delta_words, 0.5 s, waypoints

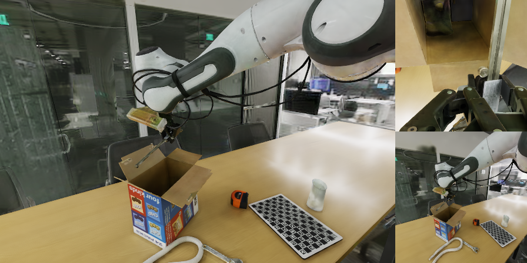R -125 252 723, 5 92 40, -84 -18 51, 35. Camera 608, -1 30 95, 100 3 0

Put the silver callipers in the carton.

R left 3 up 3 near 4 cw 1 tipright 1 close 35
